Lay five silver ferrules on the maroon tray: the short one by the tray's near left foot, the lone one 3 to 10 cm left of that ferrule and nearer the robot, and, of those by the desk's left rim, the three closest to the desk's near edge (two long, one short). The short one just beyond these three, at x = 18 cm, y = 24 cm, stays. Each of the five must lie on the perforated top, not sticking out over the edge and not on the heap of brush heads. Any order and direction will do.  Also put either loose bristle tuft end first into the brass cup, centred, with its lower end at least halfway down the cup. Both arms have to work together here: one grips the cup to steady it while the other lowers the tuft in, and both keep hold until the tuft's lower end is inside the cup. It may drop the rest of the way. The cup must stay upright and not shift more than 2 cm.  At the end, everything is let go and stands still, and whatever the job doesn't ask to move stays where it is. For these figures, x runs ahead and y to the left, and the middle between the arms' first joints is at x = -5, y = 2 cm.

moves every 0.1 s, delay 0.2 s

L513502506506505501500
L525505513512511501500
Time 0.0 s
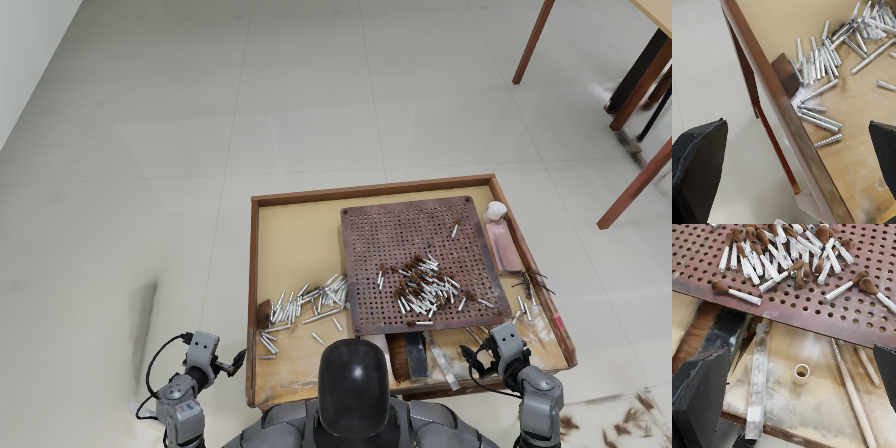C555 R575716323467560573592501540080e585708256 L437718322529557577594497466080e430716257

L534508516514516503500
L536510516512518504500e506517499
L535509516511520505500e504511499
L535507515511521505500
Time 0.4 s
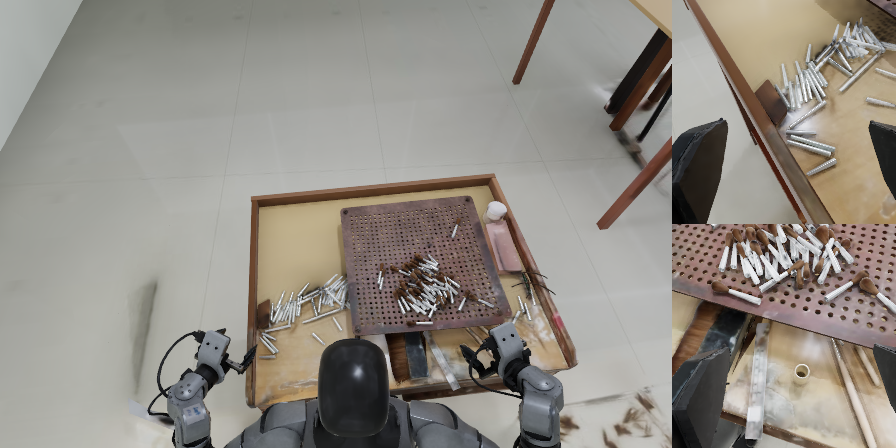C555 R575716323467560573592501540080e585708256 L445720327539545580589505454080e432724259

L532505515510521506500
L530506513508521507500
L528507512507522508500
L526508511506522508500
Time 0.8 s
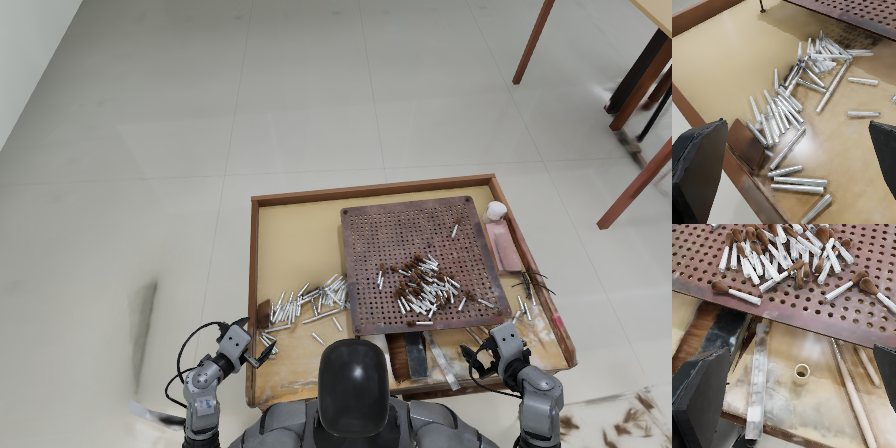C555 R575716323467560573592501540080e585708256 L457722332557539573574515434080e432726261

L523507510505522508500
L523507509504522508500
L522507508503522508460
L520507508502522509460
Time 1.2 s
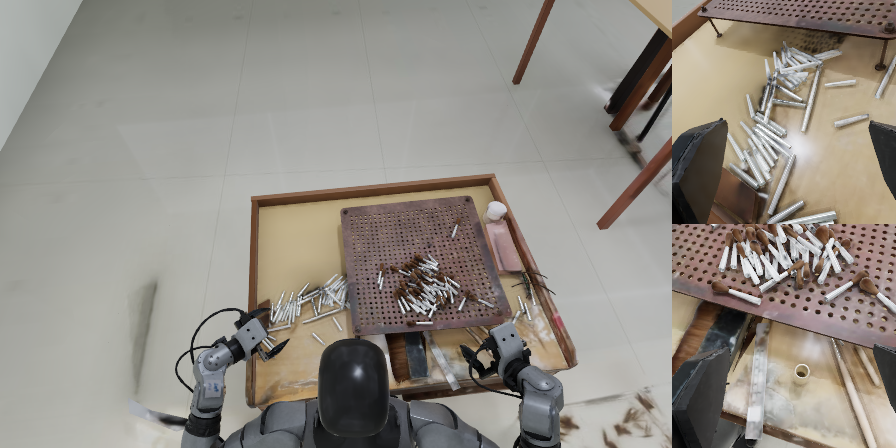C555 R575716323467560573592501540080e585708256 L466724336571540558552526419080e429725268

L519507507501522509460
L518507506501521509469
L517507505501521509482
L516507505500521510493
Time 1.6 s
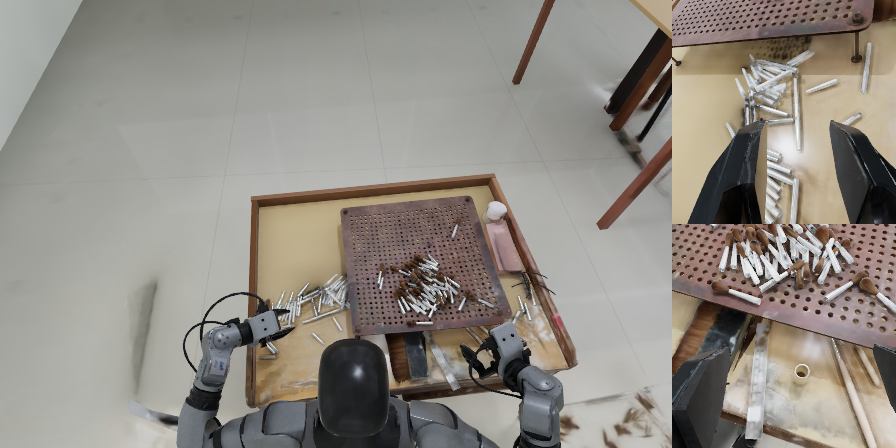C555 R575716323467560573592501540080e585708256 L473726339579547539526532409023e427719278

L515507505499521510500
L514509503498520510500
L513511502497520510500e506492532
L512513502496519512500e509501534
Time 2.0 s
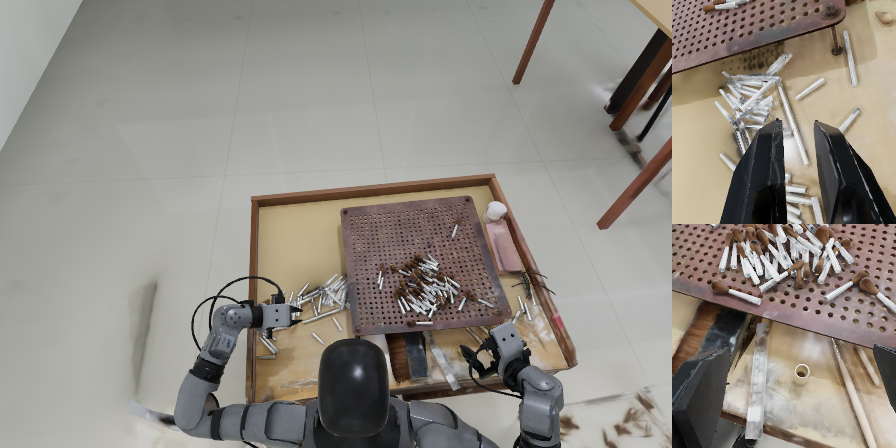C555 R575716323467560573592501540080e585708256 L478727342580556520498535407017e427713289

L510514502496519513500
L509514502496518514500
L507511503497518515500
L507508503499518515500
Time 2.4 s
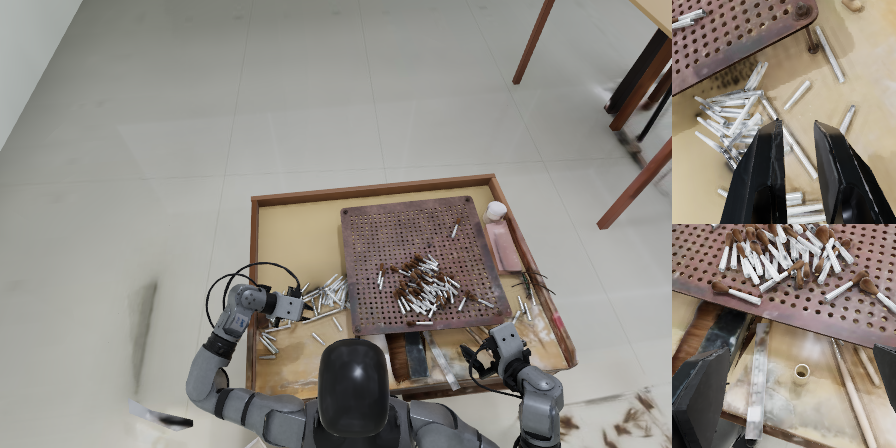C555 R575716323467560573592501540080e585708256 L483731343574567499471531409017e431713301

L507507504500518515500e516483526
L507507504500518514500
L508509503499518514500
L509511501498518514500
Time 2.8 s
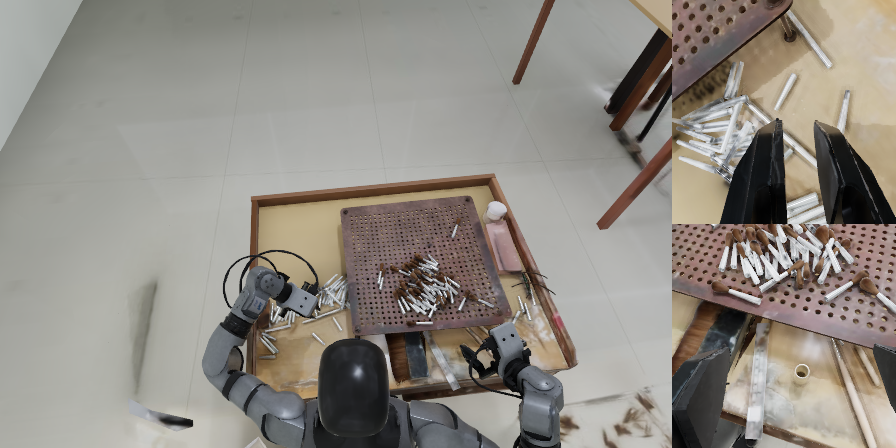C555 R575716323467560573592501540080e585708256 L486733345559579484447523418017e437710312

L509511501500518515500
L509511502501517515500
L510511503504515513500
L509510503505512511500
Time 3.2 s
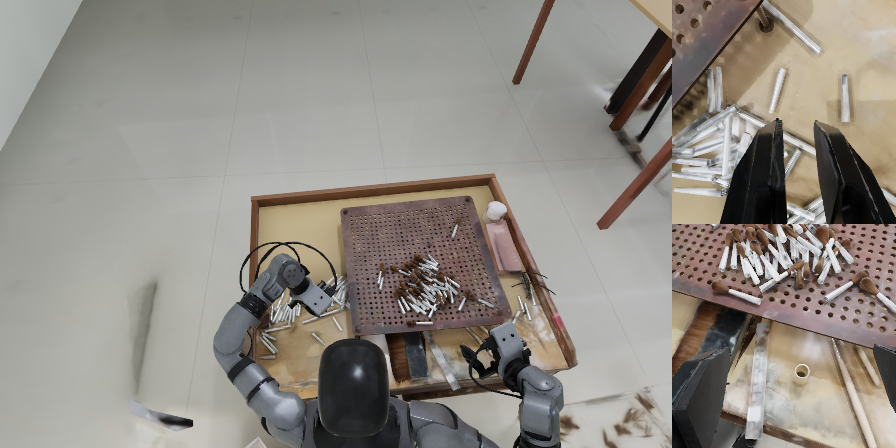C555 R575716323467560573592501540080e585708256 L490737345541587473429512430017e443703318

L508507504507510509500
L506500504506506505500e510485503
L506498504507503502500e505483500
L506499502506502500500
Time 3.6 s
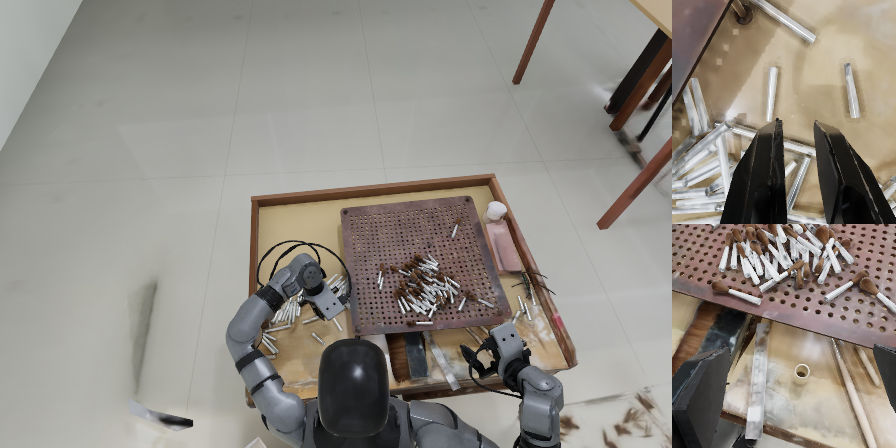C555 R575716323467560573592501540080e585708256 L492743346523593472419503442017e450700322

L507502501506502500500
L507499502507502500500
L507498503508501500500
L507498503508501500500e502487498
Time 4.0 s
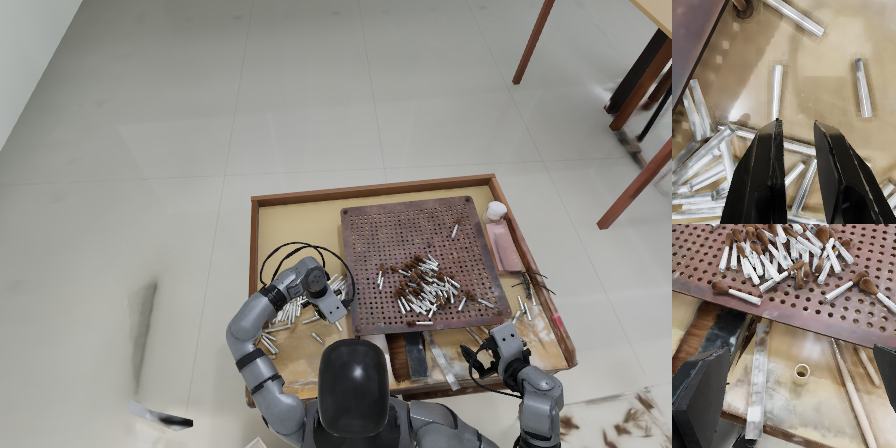C555 R575716323467560573592501540080e585708256 L493745346522594475418504443017e450698322

L506496503506501499500e503487498
L504495501503501499500
L504494500
L505492502502501499500
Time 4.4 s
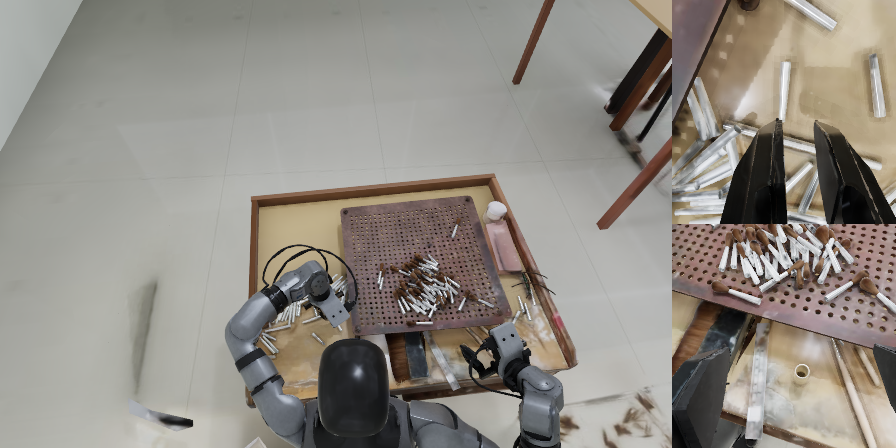C555 R575716323467560573592501540080e585708256 L494747346521596481418506443017e451695322

L505491502503502498500
L505491502503501498500
L505491502503501498500
L505491502502501499500
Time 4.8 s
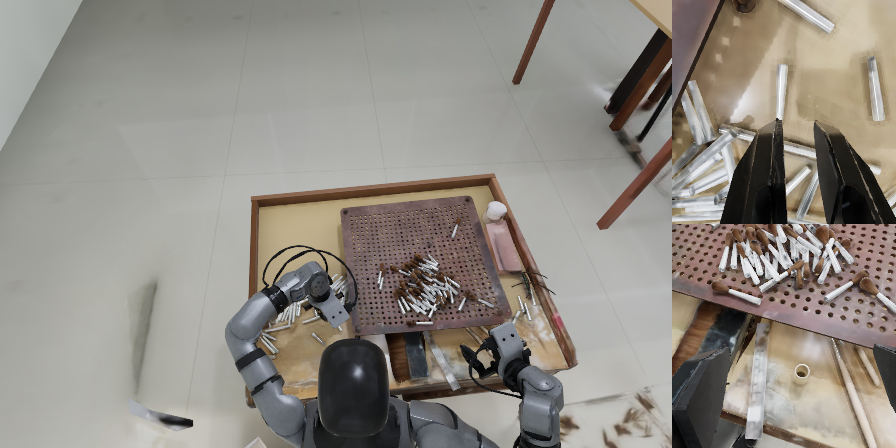C555 R575716323467560573592501540080e585708256 L494747346521596481418506443017e451695322

L504491503
L504491503502501499500
L505492503503501498500
L505492502503502498500
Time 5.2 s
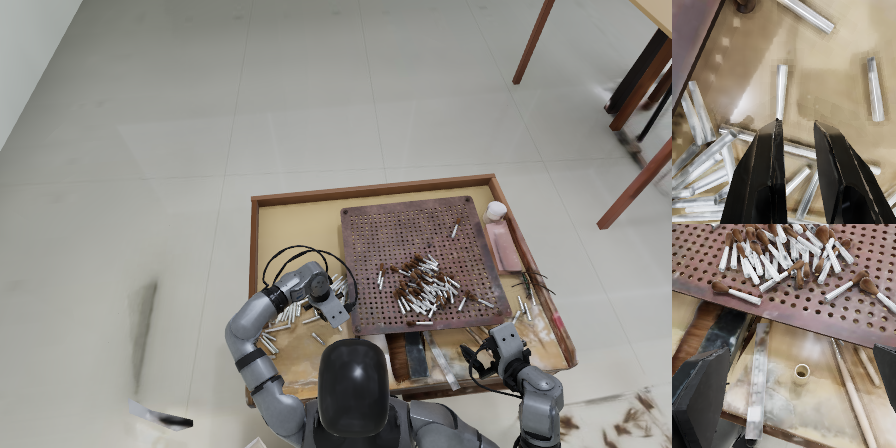C555 R575716323467560573592501540080e585708256 L494747346520596480418506443017e451695322

L505492502503502498500
L504492502502502499500
L504492502
L504492502
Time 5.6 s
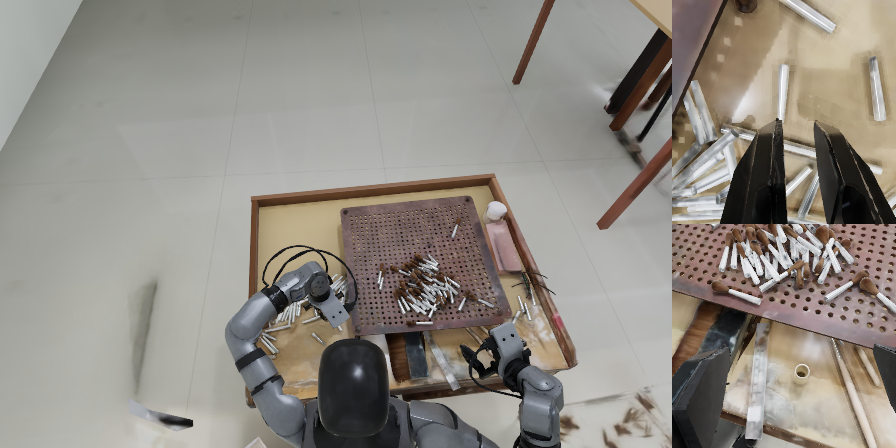C555 R575716323467560573592501540080e585708256 L494747346521596481418506443017e451695322

L504492502503501499500
L504492502503501498500
L510505502503504498500
L515517502503506499500
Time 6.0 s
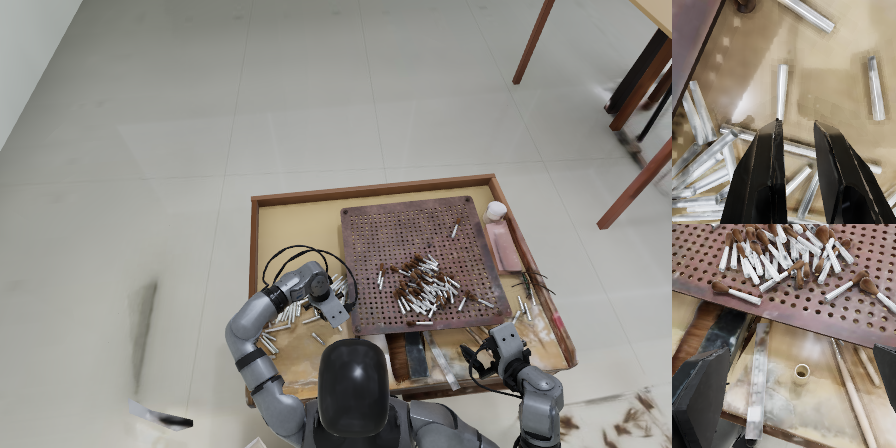C555 R575716323467560573592501540080e585708256 L494747346521596480418506443017e451696322

L512513503502506499500
L508506504503503499500
L506503503503501499500
L506502501503501499500
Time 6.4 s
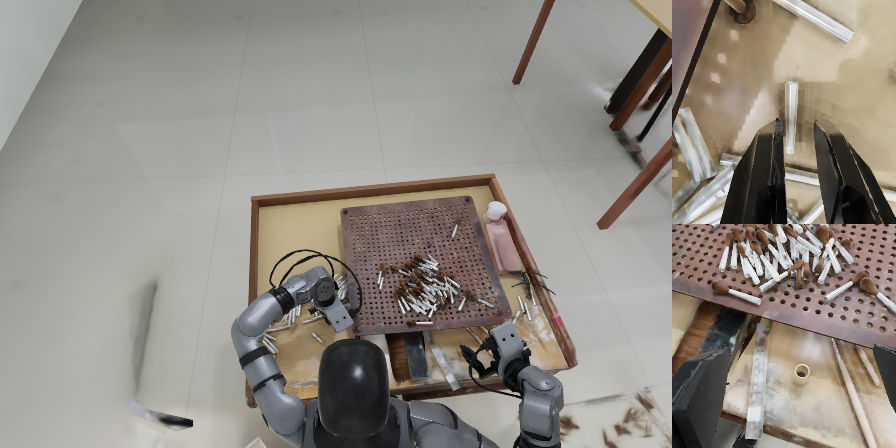C555 R575716323467560573592501540080e585708256 L497754346520596479415506447017e453698324

L506502501
L505502501502501499484
L504501501501501499484
L504501500501501500495
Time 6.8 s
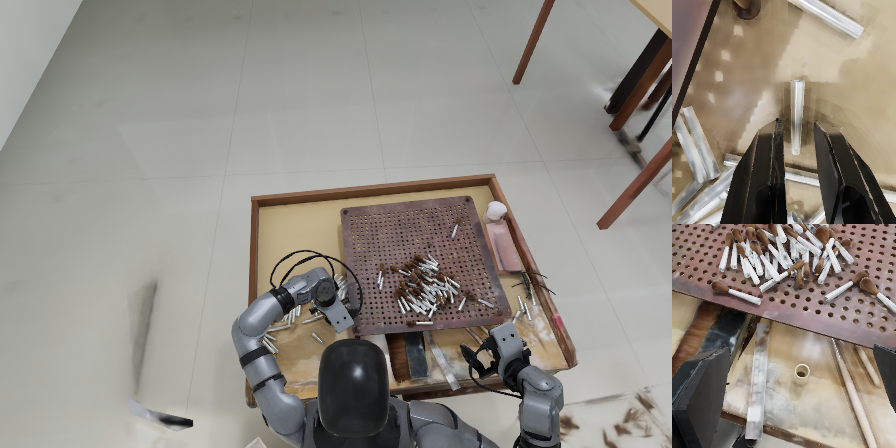C555 R575716323467560573592501540080e585708256 L498754346521596481415508448005e453699324

L504501499
L503501499
L503501500
L502495500
L502489501
L499477503
L496464506
L500469507502500497497
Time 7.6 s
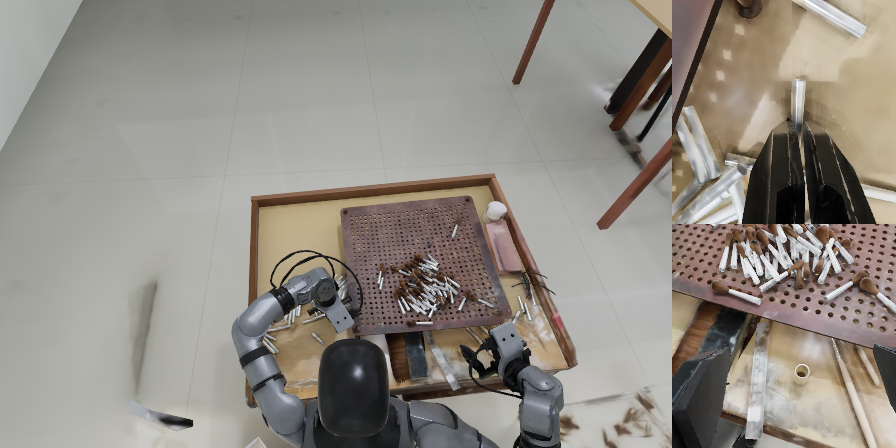C555 R575716323467560573592501540080e585708256 L496753346519596480415506448004e453698324

L505479505502501496497
L507487503502501497497
L507488504503501497497
L508489503503501497497
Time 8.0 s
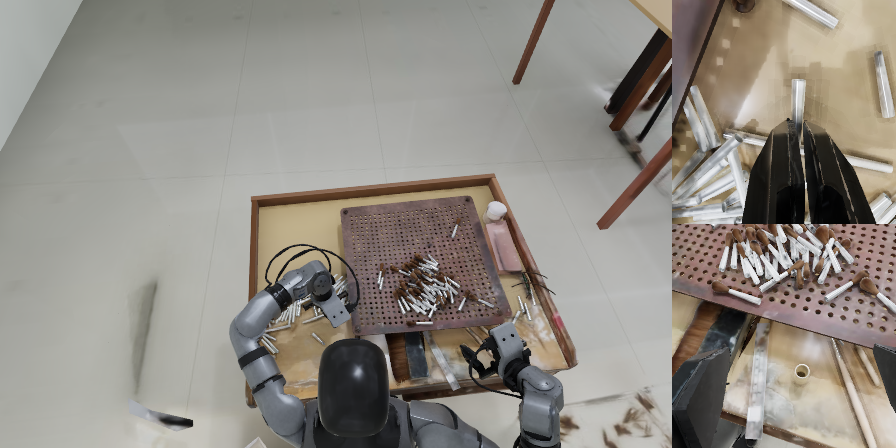C555 R575716323467560573592501540080e585708256 L494748347519596479415505447004e453696323

L507489503503501497497
L507489503503501497497
L507489503503502497497
L507489503503502497497
L507489503503501497497
L507489503503501497497
L507489503503501497497
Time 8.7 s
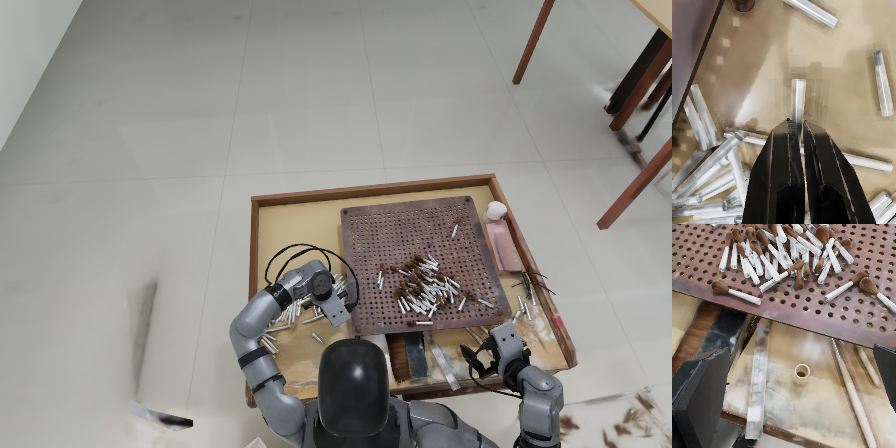C555 R575716323467560573592501540080e585708256 L495748347519596479415505447004e453696323

L507489503503501497497
L515473510505496495497
L522458517508490492497
L532453527510485489497
L537457532510484488497
L538470535510484488497
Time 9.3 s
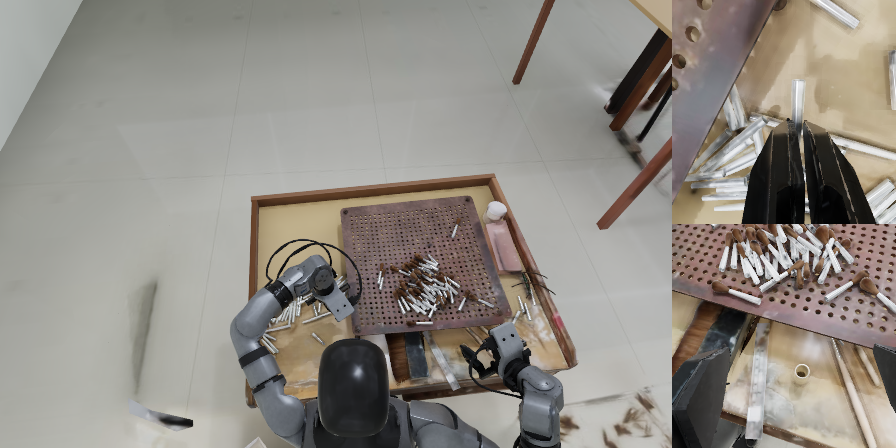C555 R575716323467560573592501540080e585708256 L498742351523596485420510441004e454694323

L536479535510485489497
L526485525508490492497
L522491521506493494497
L519497519505495495497
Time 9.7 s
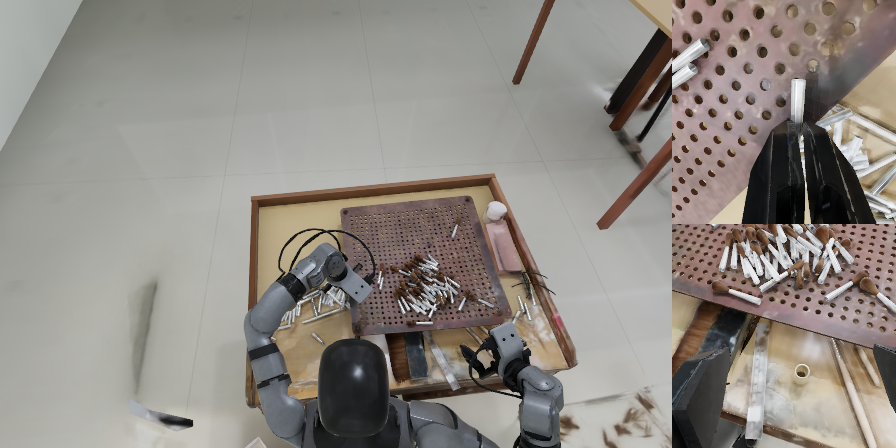C555 R575716323467560573592501540080e585708256 L510736362535594500434524429004e462693326

L516495515505497495497
L511495511504499496497
L509497507503500497497
L508497504503501498514
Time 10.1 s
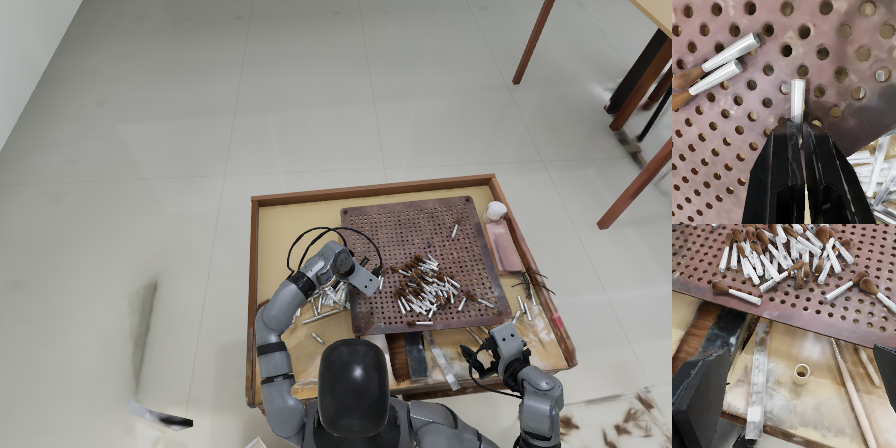C555 R575716323467560573592501540080e585708256 L514738367537593503439527426005e467695327

L505498502502501499513
L504496500501501500509
L502495498
L501487497
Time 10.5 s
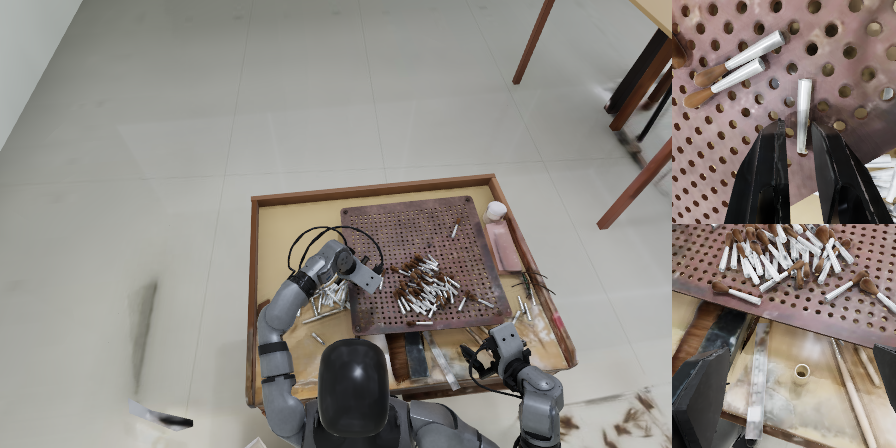C555 R575716323467560573592501540080e585708256 L516738369540591506440531426015e468695328

L500478497
L502479499
L505481502503501497500
L507484501503502497500
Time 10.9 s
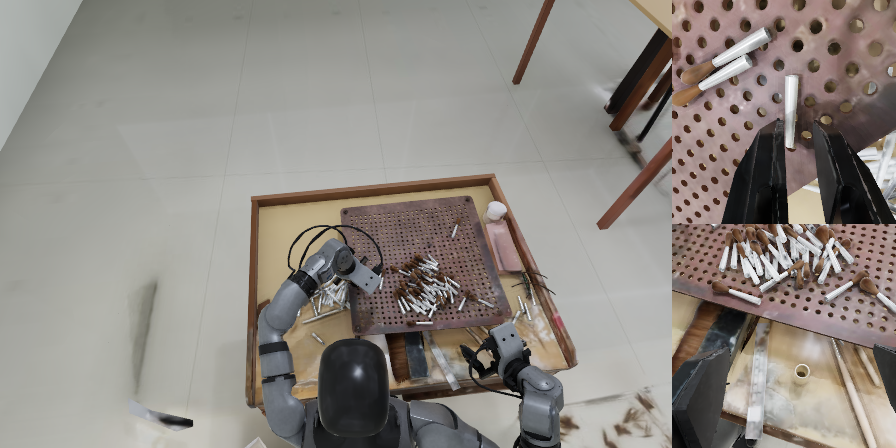C555 R575716323467560573592501540080e585708256 L514737368536593504439527425016e468695328

L507485500503502497500
L506485501503501497500
L507485500503501497500
L507485501503501497500
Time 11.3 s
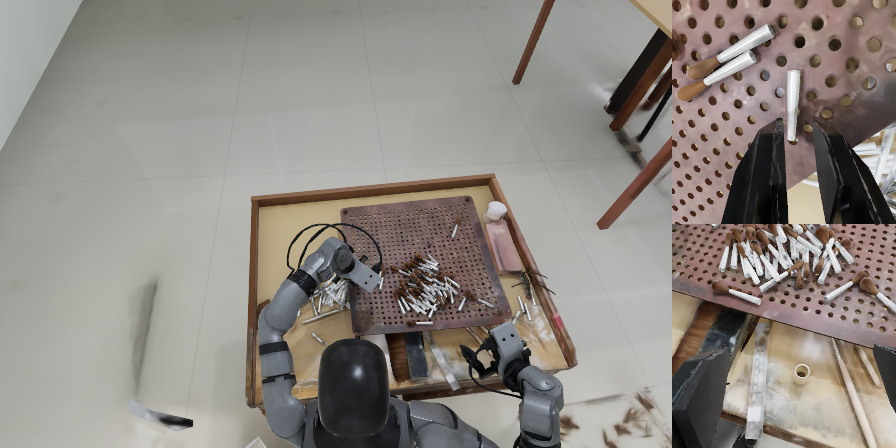C555 R575716323467560573592501540080e585708256 L514737368537593503439527426016e468694327

L507485501503501497500
L507485501503501497500
L507485501503501497500
L507485501503501497500
L507485501503501497500
L507485501503501497500
L505490500
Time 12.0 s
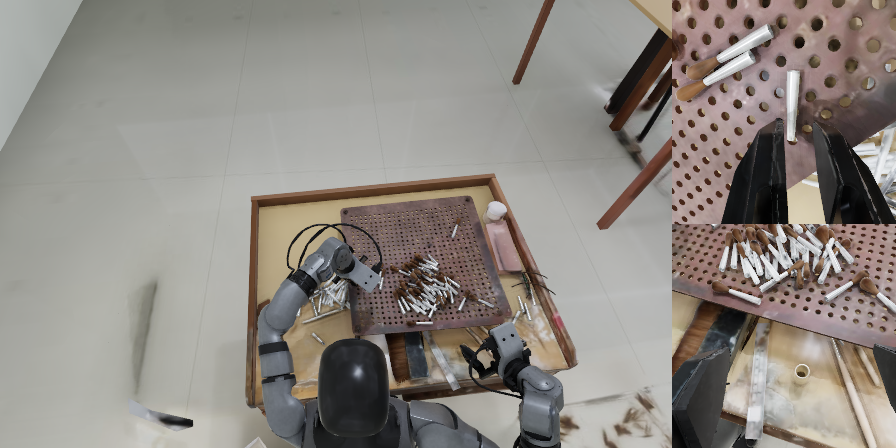C555 R575716323467560573592501540080e585708256 L514735368537593504439528426016e468694327

L503495500
L502497500
L501497500
L501498500
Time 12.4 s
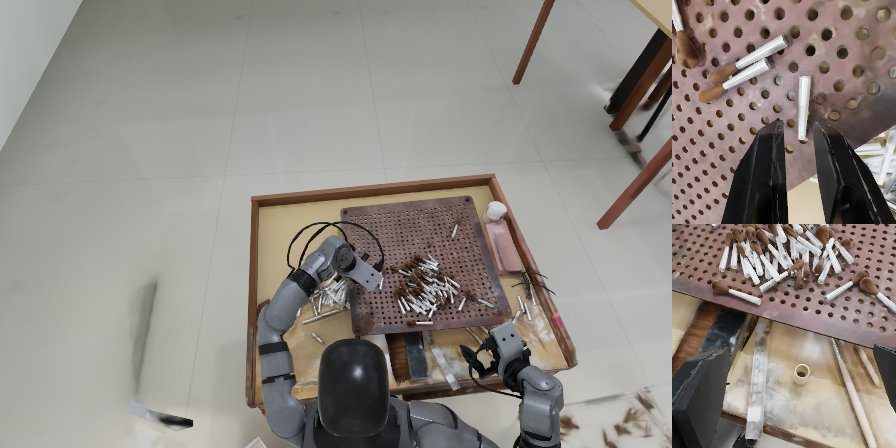C555 R575716323467560573592501540080e585708256 L515733368539592505439530426016e468693327

L501498500
L501498500
L501498500
L501498500
L501498500
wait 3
L489499489499501501500
L478500479498501502500
L482502480498501502500
L483507476496502504500
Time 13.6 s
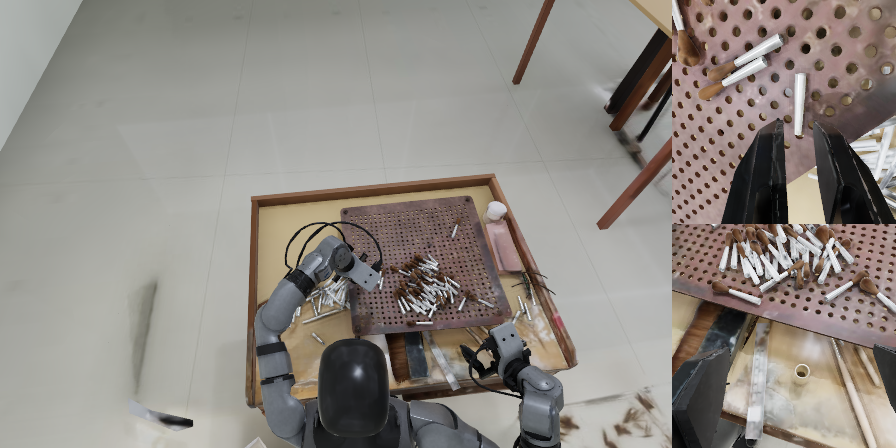C555 R575716323467560573592501540080e585708256 L511731366539592506440531426016e464692326

L477508474494501506500
L473507473493501507500
L474511472492502507500
L472514471492502507500
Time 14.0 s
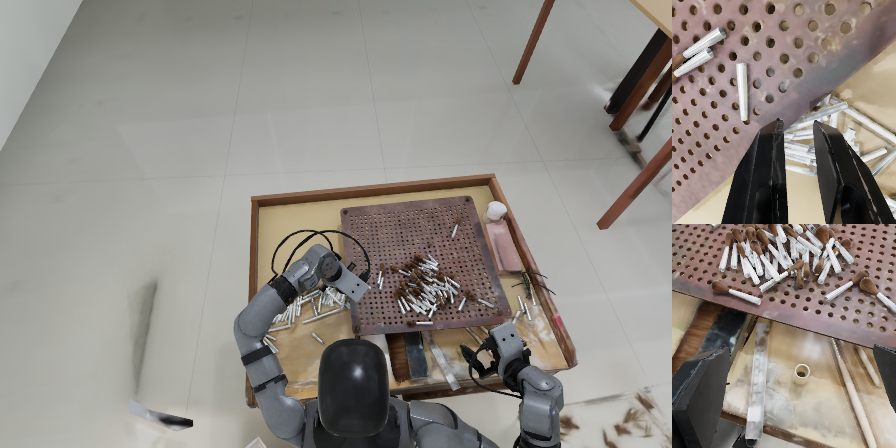C555 R575716323467560573592501540080e585708256 L505732359536593502438526426016e455690322

L472515473492502507500
L473517472492502507500
L475518474493502507500
L477517477494501506500
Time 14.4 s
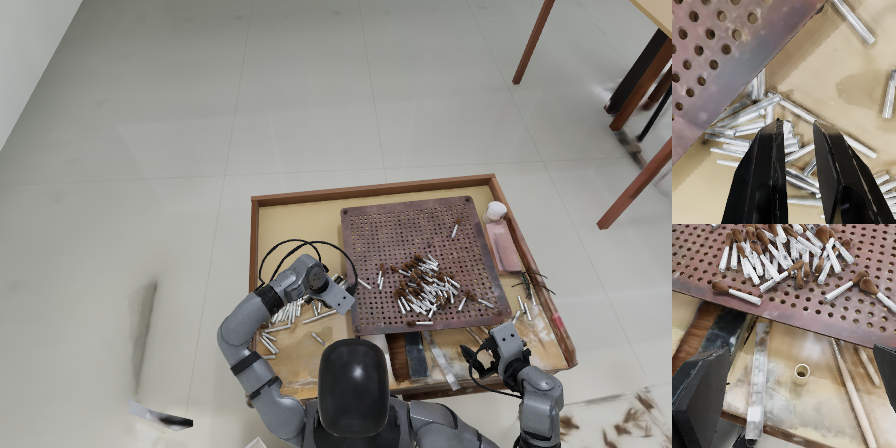C555 R575716323467560573592501540080e585708256 L495735349529595493435515425016e447689317

L481517481494502506500
L483516484495501505500
L485515486495501505500
L487513488496501504500
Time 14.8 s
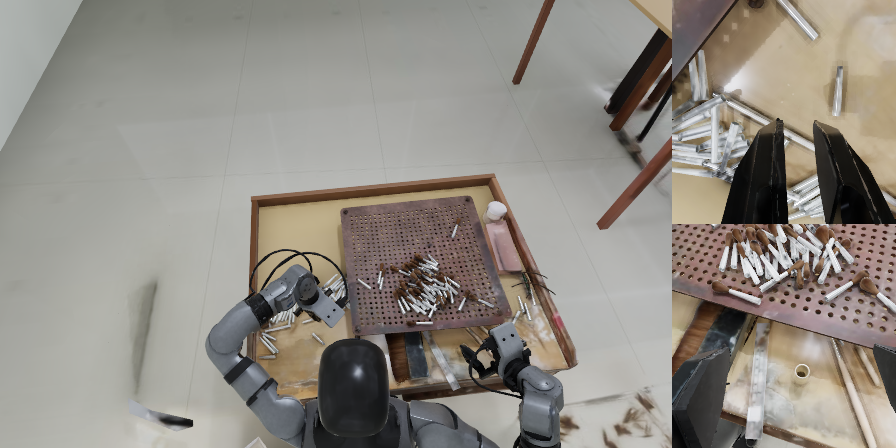C555 R575716323467560573592501540080e585708256 L488739342525596488434508425016e443690314

L491510491496501503500
L493510492496501503500
L494510492497500503500
L493511492497500503500
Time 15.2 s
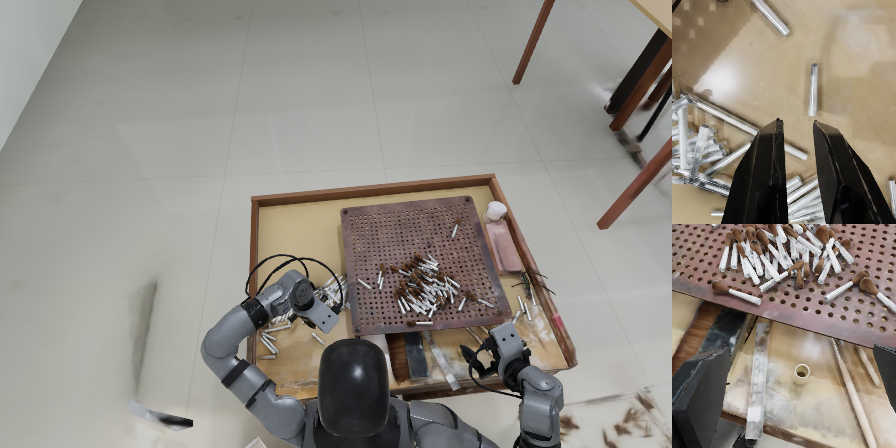C555 R575716323467560573592501540080e585708256 L486741339523596485433505426016e441690312

L493511493497500503500
L494511494497500502500
L494511494497500502500
L495509495497500502500
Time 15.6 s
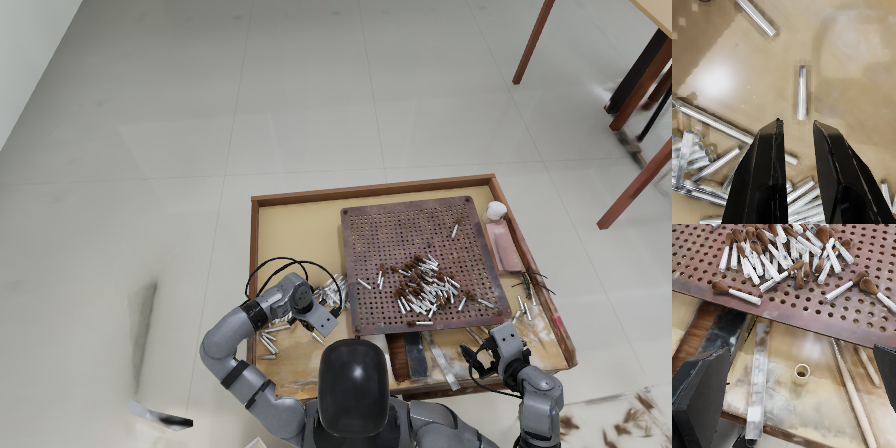C555 R575716323467560573592501540080e585708256 L484743338521596484433502426016e440690312

L496507496498500502500e501497500
L497506497e502497500
L498506496
L498507495497500501500
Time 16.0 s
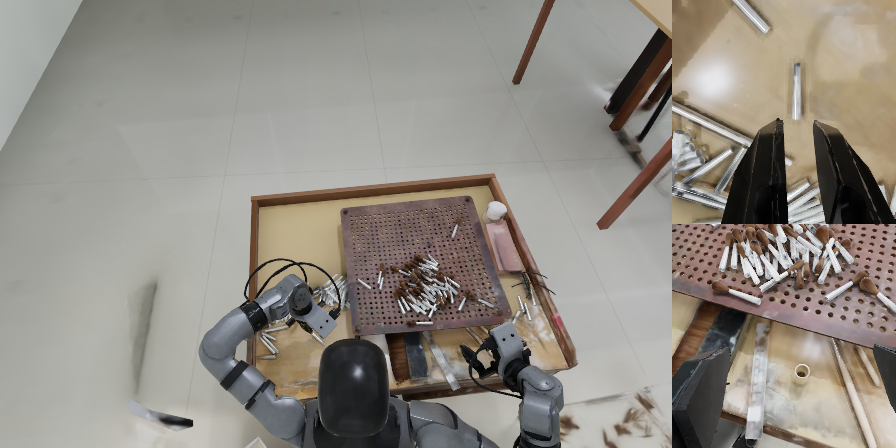C555 R575716323467560573592501540080e585708256 L483743338520597485433502426016e440690312

L498505496
L498505497
L498505497
L498505497
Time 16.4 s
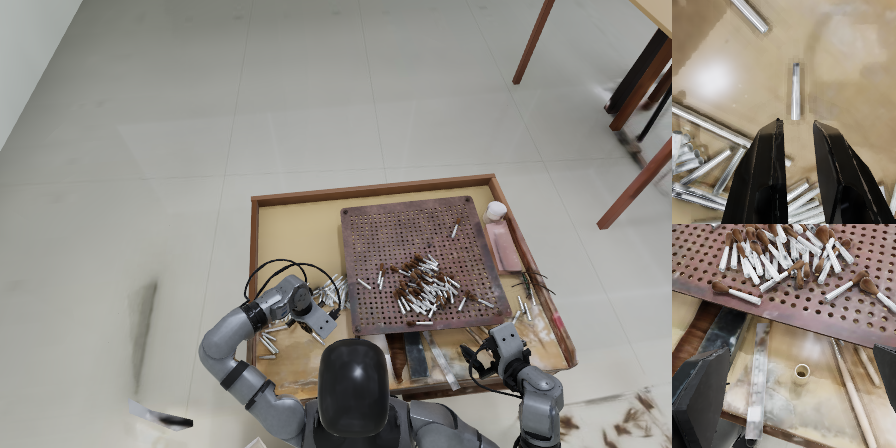C555 R575716323467560573592501540080e585708256 L483744337520597484433502426016e440690311

L498505497
L498505497
L498505497
L498504497
L499503498
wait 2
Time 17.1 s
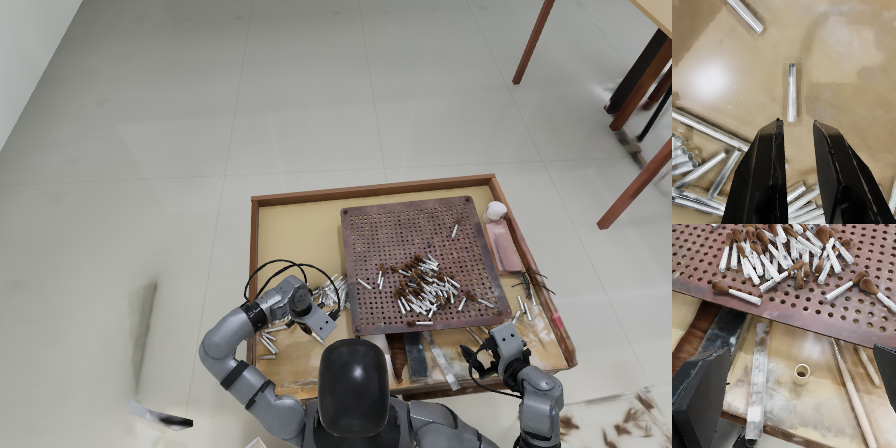C555 R575716323467560573592501540080e585708256 L483745337520597483433500426016e440690312

hold
L503515498
L506528498
L505524499
L503516500
L501512500
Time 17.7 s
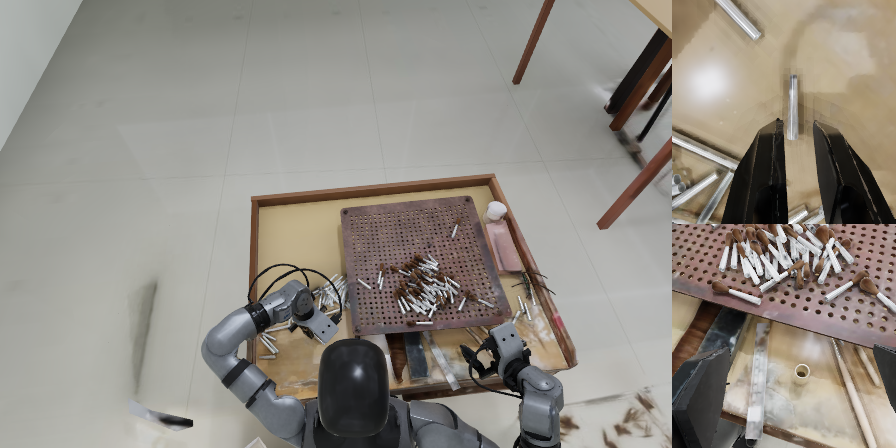C555 R575716323467560573592501540080e585708256 L485752335520596481433499426016e441692313

L501510499
L500507499
L500505500500499501484
L499505500500499501484
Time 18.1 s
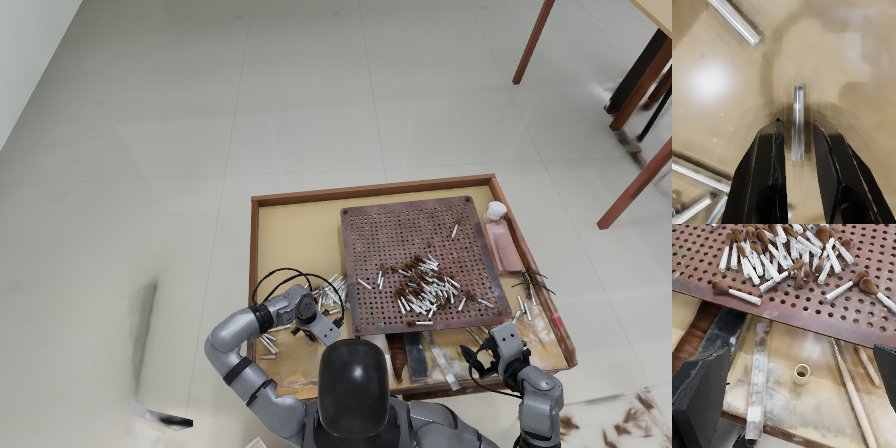C555 R575716323467560573592501540080e585708256 L485754335520596482433500426016e442693314

L499502500500499500495
L498502500
L499503499
L499503499
L498497500
L498491501
L495479503
L493468506
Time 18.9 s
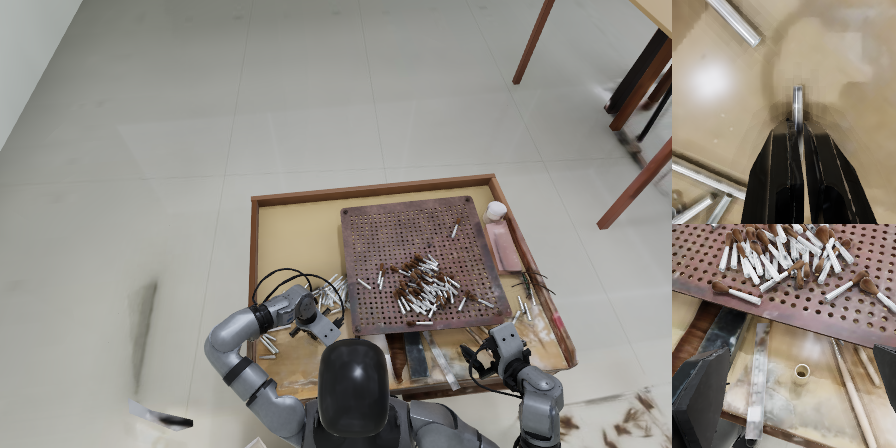C555 R575716323467560573592501540080e585708256 L485754335520596482433500426005e441692314

L496475506
L500487504
L502495502
L502496503
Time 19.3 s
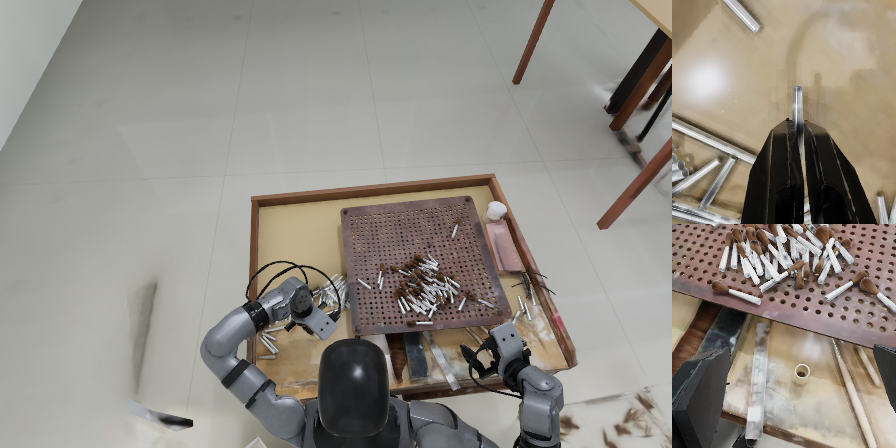C555 R575716323467560573592501540080e585708256 L483747336519596481433498425005e441690312

L502496502
L502496502
L502496502
L502496502
L502496502
L501497502
L501498502
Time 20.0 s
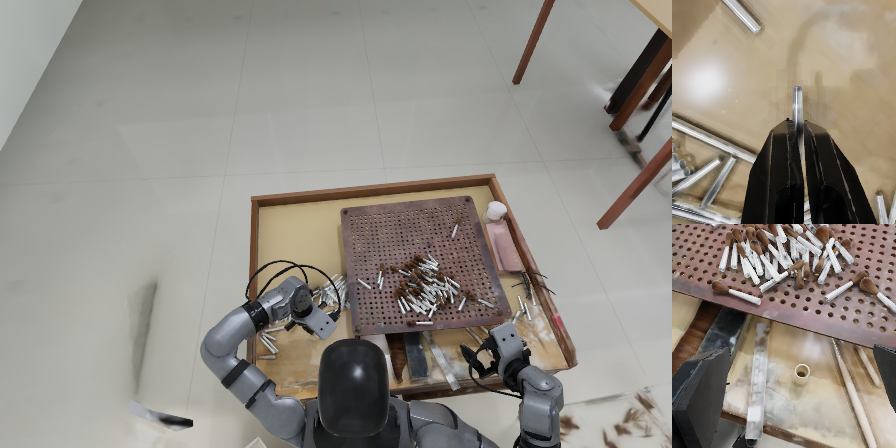C555 R575716323467560573592501540080e585708256 L483746336519596481433499425005e441690312

hold
hold
hold
hold
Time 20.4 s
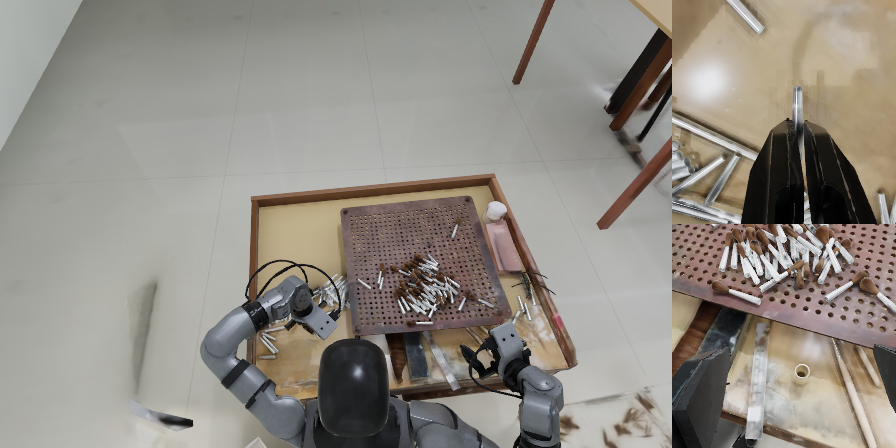C555 R575716323467560573592501540080e585708256 L483746337520596482434500425005e442690313

L513489510504499498496
L527479519507499495496
L537472527509498492496
L540470529510498491496
L538475529509497491496
L535481527508497492496
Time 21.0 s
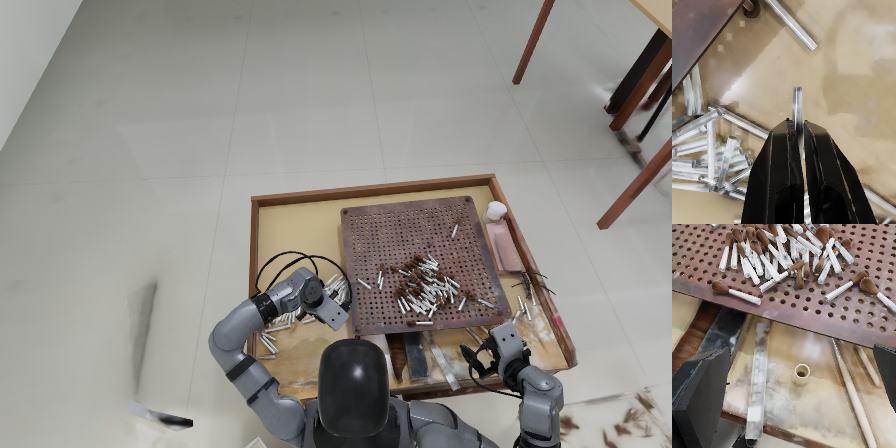C555 R575716323467560573592501540080e585708256 L495738344526596491434511426005e447688317

L530485525507497493496
L530491526508497493496
L530496526508497493496
L522499520506497495496
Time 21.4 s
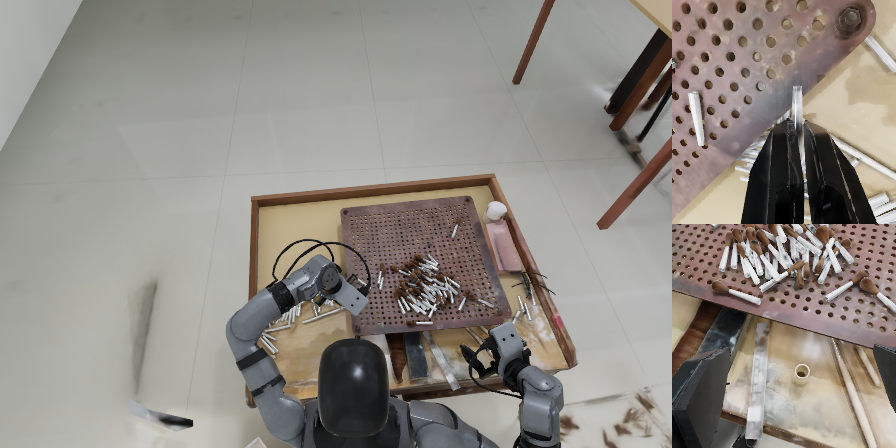C555 R575716323467560573592501540080e585708256 L507733353534594499436523427005e455687321

L516503518504498497496e514512509
L515507517503498499496e515514509
L511506513
L505504510
